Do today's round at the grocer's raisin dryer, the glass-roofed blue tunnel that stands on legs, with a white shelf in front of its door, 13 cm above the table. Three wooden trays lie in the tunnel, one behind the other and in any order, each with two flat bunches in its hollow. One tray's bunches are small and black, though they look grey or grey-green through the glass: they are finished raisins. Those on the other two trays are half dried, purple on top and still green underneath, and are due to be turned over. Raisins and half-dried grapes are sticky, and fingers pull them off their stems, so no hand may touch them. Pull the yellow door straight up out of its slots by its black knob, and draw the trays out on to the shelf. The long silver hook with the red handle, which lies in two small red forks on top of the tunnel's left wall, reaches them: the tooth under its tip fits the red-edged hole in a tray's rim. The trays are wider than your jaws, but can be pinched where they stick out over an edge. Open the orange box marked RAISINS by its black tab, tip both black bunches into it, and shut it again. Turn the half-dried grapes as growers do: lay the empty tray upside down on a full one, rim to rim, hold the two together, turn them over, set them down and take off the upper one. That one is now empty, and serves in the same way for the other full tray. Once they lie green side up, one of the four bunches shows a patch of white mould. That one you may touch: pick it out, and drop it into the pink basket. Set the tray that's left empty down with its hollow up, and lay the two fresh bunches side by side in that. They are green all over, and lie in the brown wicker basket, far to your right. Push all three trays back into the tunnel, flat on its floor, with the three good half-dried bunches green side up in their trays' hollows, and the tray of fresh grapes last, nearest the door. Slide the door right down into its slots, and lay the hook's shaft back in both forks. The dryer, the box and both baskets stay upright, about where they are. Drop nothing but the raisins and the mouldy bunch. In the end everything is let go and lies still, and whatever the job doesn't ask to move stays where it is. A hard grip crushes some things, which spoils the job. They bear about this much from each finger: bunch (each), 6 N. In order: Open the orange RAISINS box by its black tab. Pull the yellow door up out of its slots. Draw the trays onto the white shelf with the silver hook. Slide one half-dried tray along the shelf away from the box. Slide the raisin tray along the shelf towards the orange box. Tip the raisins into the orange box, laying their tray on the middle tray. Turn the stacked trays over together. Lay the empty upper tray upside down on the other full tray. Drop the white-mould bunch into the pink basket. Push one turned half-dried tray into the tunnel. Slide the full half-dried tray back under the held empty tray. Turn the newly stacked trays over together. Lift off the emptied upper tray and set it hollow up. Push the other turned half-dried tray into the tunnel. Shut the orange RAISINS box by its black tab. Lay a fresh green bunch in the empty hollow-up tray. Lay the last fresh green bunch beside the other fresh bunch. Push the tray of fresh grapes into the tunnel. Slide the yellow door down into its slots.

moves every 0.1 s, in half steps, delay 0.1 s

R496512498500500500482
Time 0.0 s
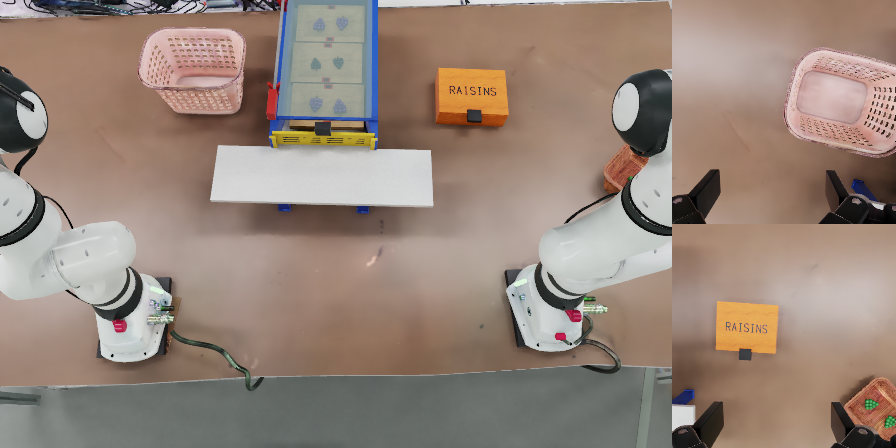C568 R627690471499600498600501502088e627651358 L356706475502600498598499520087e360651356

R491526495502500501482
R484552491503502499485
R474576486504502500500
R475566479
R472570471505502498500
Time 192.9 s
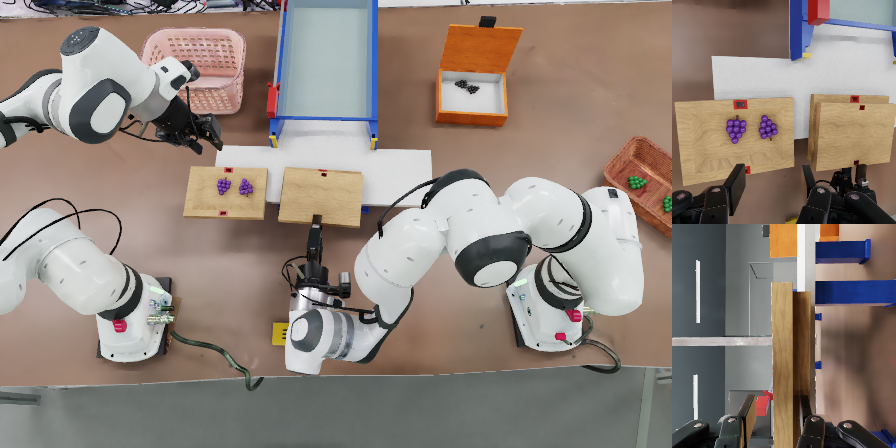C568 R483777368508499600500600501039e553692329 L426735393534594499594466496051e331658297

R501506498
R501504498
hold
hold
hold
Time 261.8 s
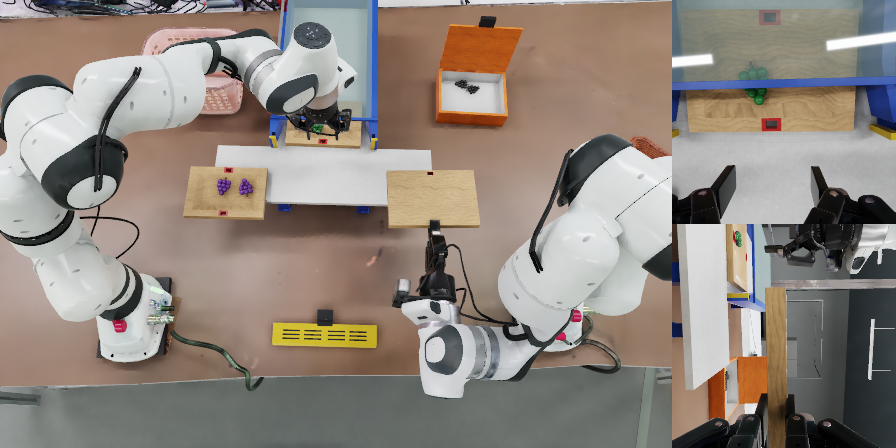C568 R549752355503501600500400501017e598652320 L487764418501600501600499494065e395654348

L494492485
L495492488
L496492491
L497494496
L498496499
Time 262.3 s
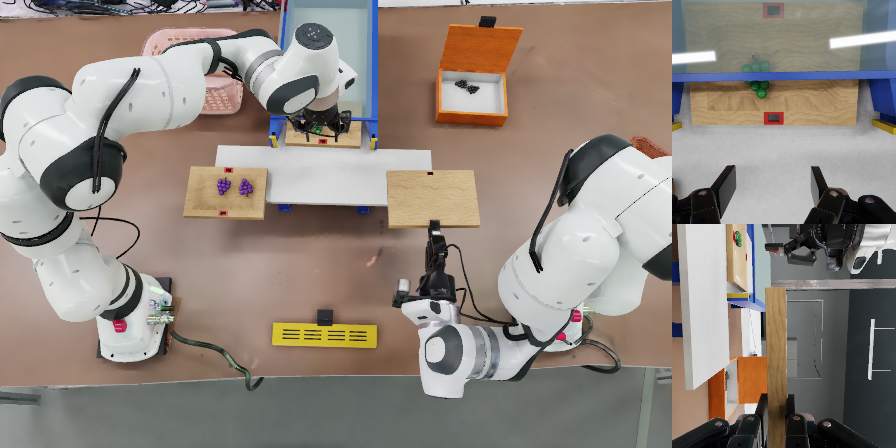C568 R549752355503501600500400501017e598652320 L486763416500600501600500495065e395654348

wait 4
L498502499500502500500e500500500
L491500500498506499500e494498499
L478496502498510499500e486494497
L463492505498518499500e474488493
L444488506498524499500e460482490
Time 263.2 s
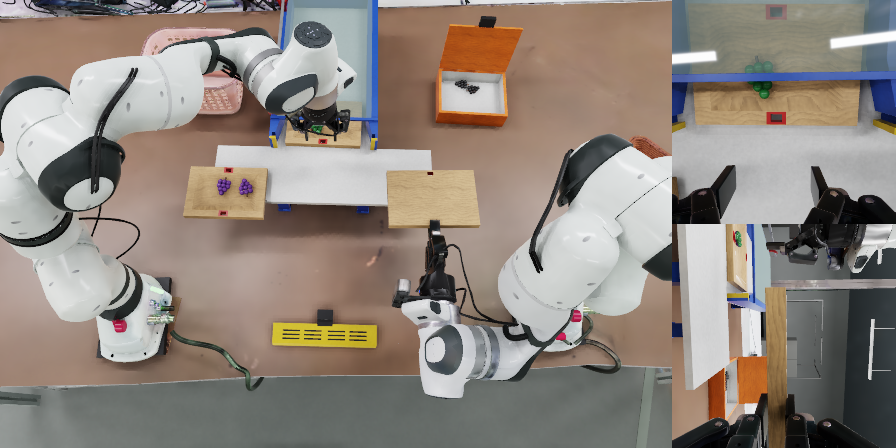C568 R549752355503501600500400501017e598652320 L485762416500600500600500494065e394654347

L428482506498530499500e450478484
L413478505496536498500e436474479
L403476502496542498500e428472472
L394478497497546496500e422470464
L387478491497550496500e417470457
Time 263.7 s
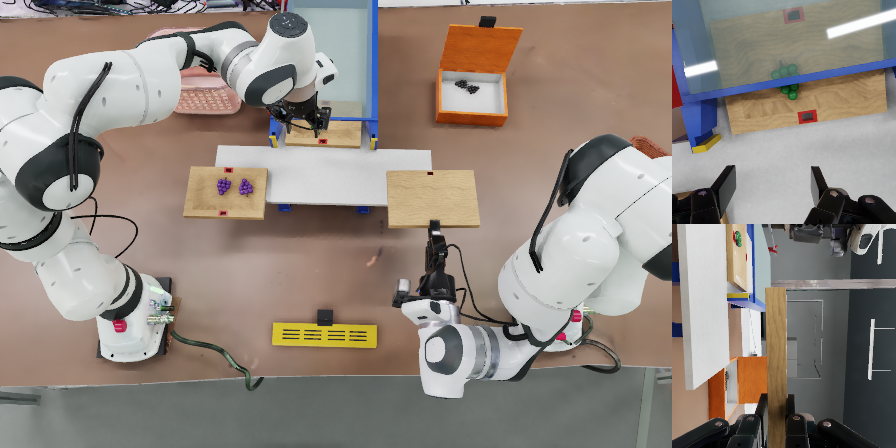C568 R549752355503501600500400501017e598652320 L473760419499600499597500477065e386650345

L381480485500554496500e412472448
L377482479500558496500e410474440
L374486472500560496500e408478431
L371490469501562494500e409482425
L371494466503564495500e411488417
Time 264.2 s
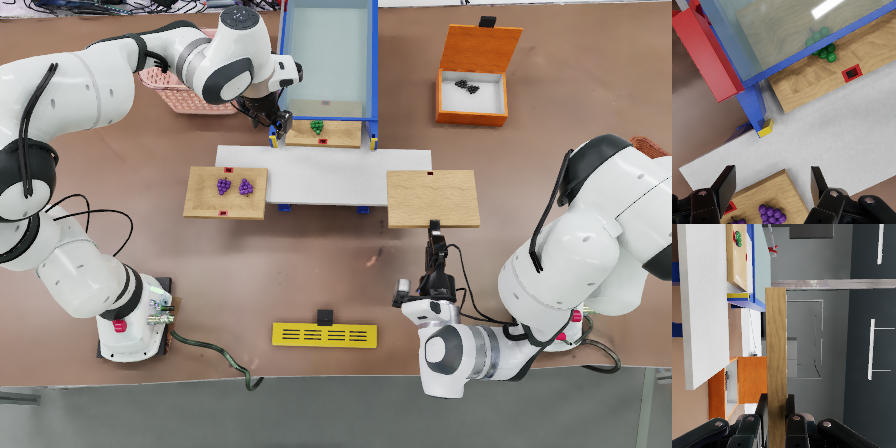C568 R549752355503501600500400501017e598652320 L452757418500600497585499448065e373646338

L371498461504564493500e415492410
L375502457506564494500e417498405
L379506455506564494500e423504399
L384510450507564495500e429510395
L390514451510564494500e438514393
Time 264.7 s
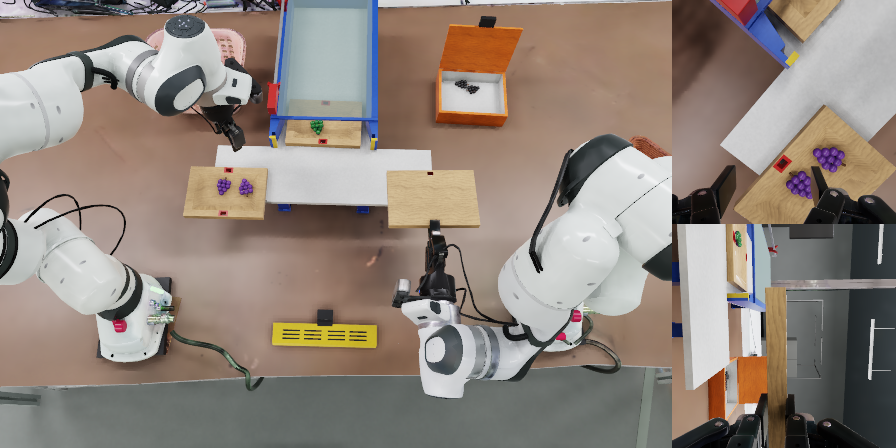C568 R549752355503501600500400501017e598652320 L428758411500600495560496420065e359645325

L394518451510562494500e446520391
L401522453512560495500e452524392
L409524455511556497500e462528395
L416526458511552497500e469530399
L424526463513550498500e477532405
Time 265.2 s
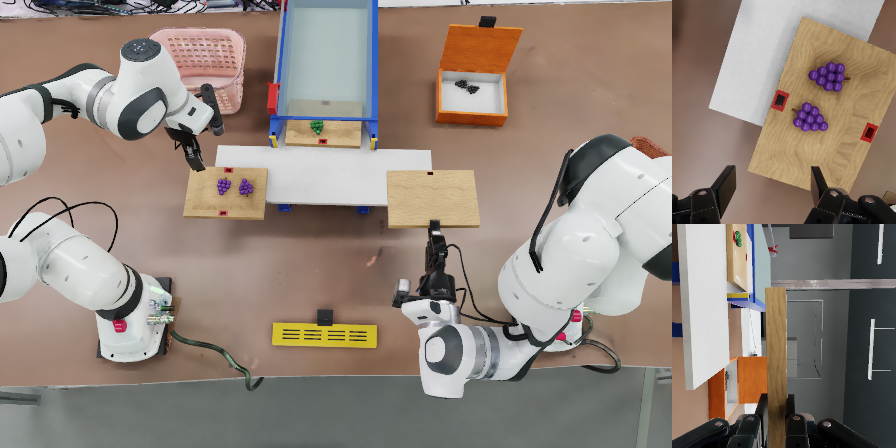C568 R549752355503501600500400501017e598652320 L409762401500600494529495404065e350648310

L433524468513546498500e483532411
L440522472513540498500e488532418
L448520478512536500500e493530425
L458516486512530500500e496526436
L467512493512524500500e501522448
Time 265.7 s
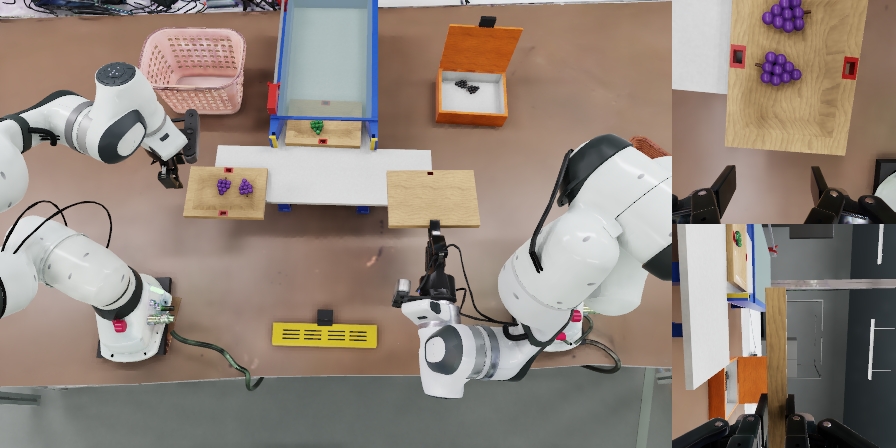C568 R549752355503501600500400501017e598652320 L398767393500600495505495400065e347652298

L477506501512518500500e503518461
L485502508511512501500e505512471
L491498513509508500500
L494498515509506500500
L493496517509506500500
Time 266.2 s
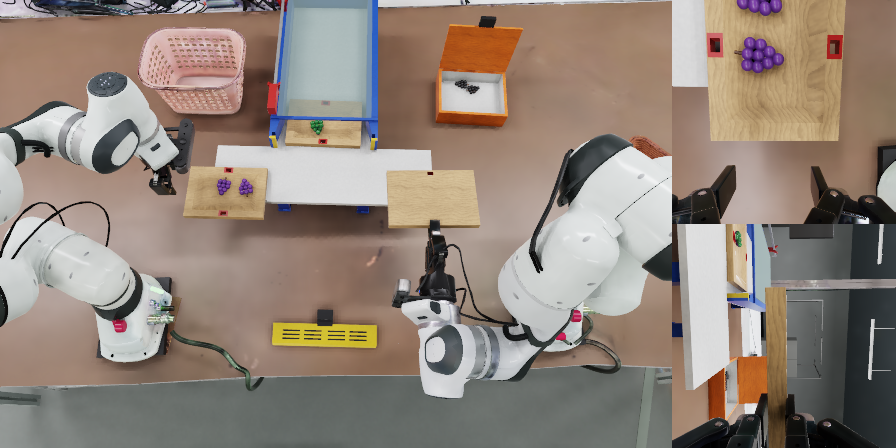C568 R549752355503501600500400501017e598652320 L395769390501600496498496400065e346654293

L493498517509506500500
L492498514508504502500
L495498509
L497498505
hold
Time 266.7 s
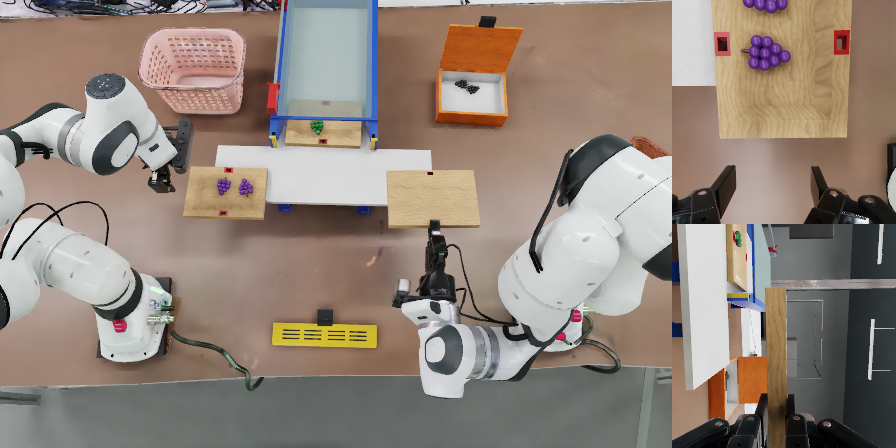C568 R549752355503501600500400501017e598652320 L395769392500600500496500400065e347655292

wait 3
L498512499
L499522497
L501542498
L502554496
L502556496
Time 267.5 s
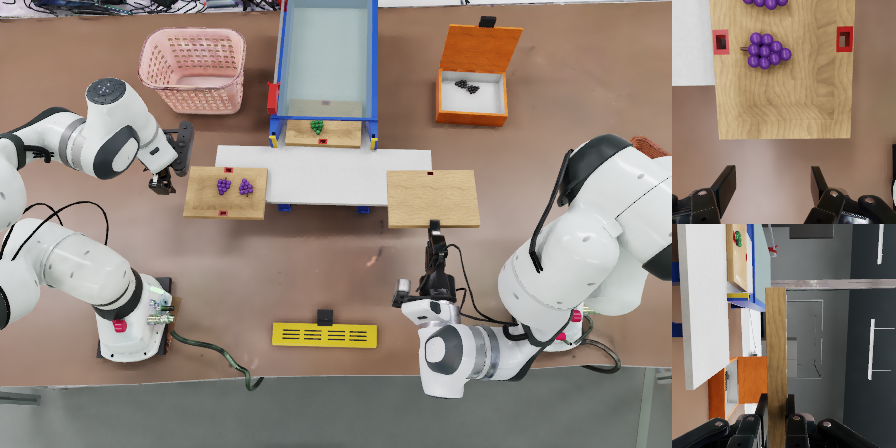C568 R549752355503501600500400501017e598652320 L395771392501600502495502400065e347654292

L503554499
L504546500
L504538502
L504532502
L504528502
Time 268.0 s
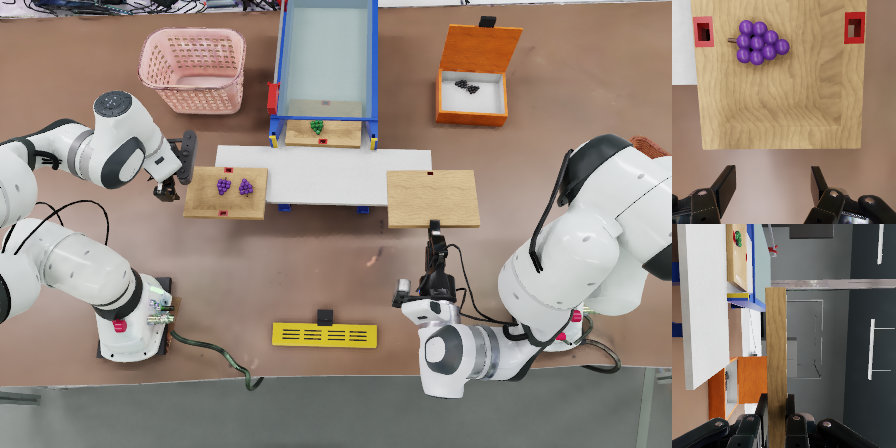C568 R549752355503501600500400501017e598652320 L394779392501600502495502400065e349652297

L504526502
L504526502
L504526502
L502522501
L503516499
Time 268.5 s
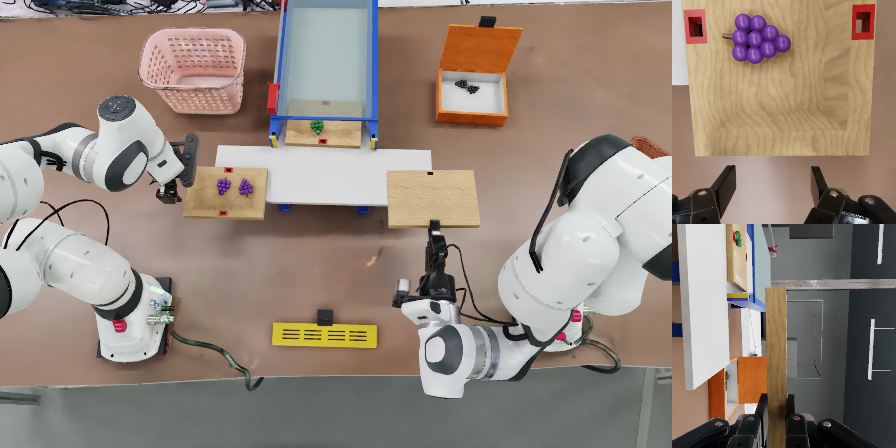C568 R549752355503501600500400501017e598652320 L395783392501600502495502400066e351650301

L503512499
L501508498
L501508498
L501508498
L503506499
L504504502
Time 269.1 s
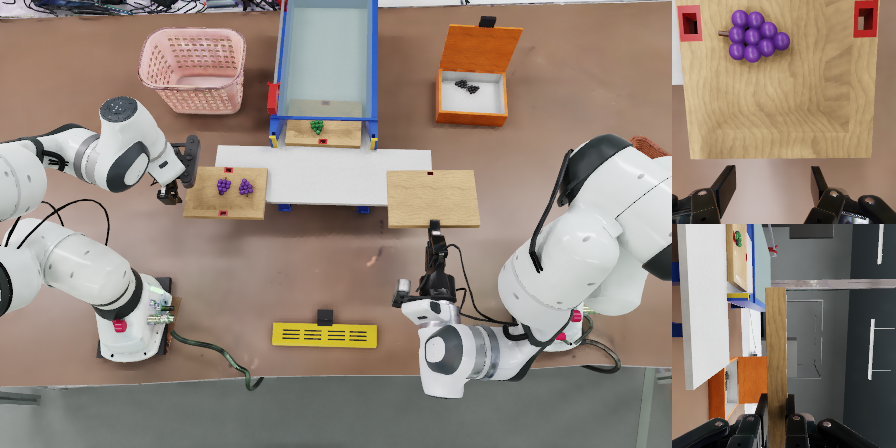C568 R549752355503501600500400501017e598652320 L394784392500600501495501400066e352649302

L503500504
L504498505
L504496505
L504496502
hold
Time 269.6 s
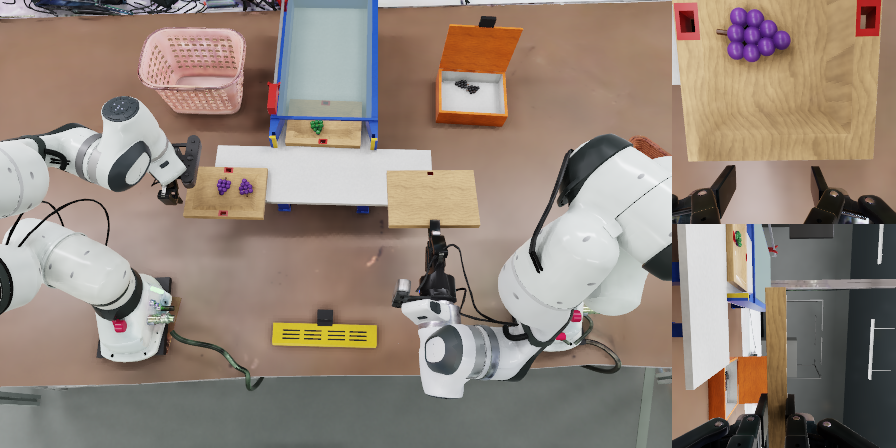C568 R549752355503501600500400501017e598652320 L395785392500600500495500400066e352649304

hold
hold
hold
hold
hold
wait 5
